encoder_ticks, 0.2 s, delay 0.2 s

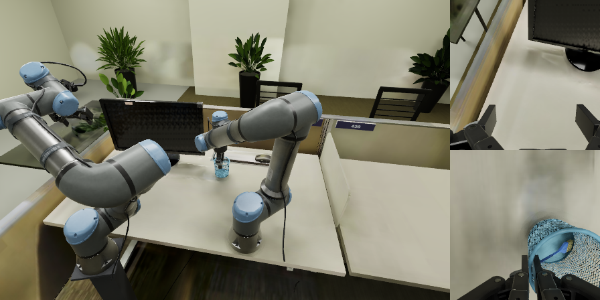R joints -63 -85 -131 -54 90 -45, 401 -249 107, 0 0 -100, 95 -32 0, 7. L joints -44 -54 -111 -84 70 41, 377 369 429, 49 0 -87, 0 -100 -1, 88. Camera -603 -123 921, 81 -12 -57, -15 -99 0
1334,1081,563,1430,3075,1538,7,1544,1436,789,1092,2841,2517,88

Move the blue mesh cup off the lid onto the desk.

1334,1063,550,1460,3075,1538,0,1544,1436,789,1092,2841,2517,88
